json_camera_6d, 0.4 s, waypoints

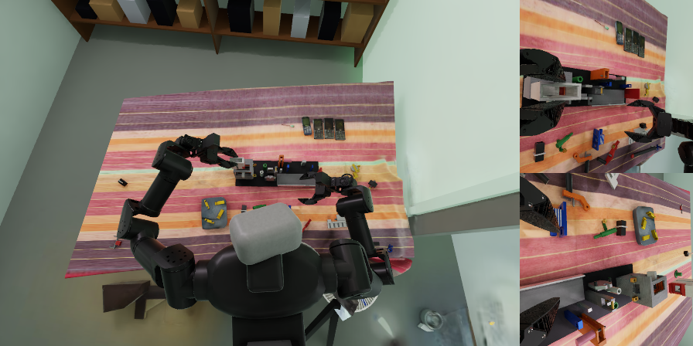R 181 77 1196, -71 12 70, 13 -95 29, 92. L -106 -55 1102, 72 20 66, 0 96 -29, 27. Camera 1286, -2 -30 -96
{"right": {"position": [0.181, 0.077, 1.196], "rotation": [-0.695, -0.298, -0.654, 0.132, -0.948, 0.291], "gripper": 0.092}, "left": {"position": [-0.106, -0.055, 1.102], "rotation": [0.692, -0.212, -0.690, 0.001, 0.956, -0.292], "gripper": 0.027}}

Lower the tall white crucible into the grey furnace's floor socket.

{"right": {"position": [0.181, 0.077, 1.196], "rotation": [-0.696, -0.298, -0.654, 0.132, -0.948, 0.291], "gripper": 0.092}, "left": {"position": [-0.096, -0.057, 1.105], "rotation": [0.698, -0.200, -0.688, -0.006, 0.958, -0.285], "gripper": 0.000}}
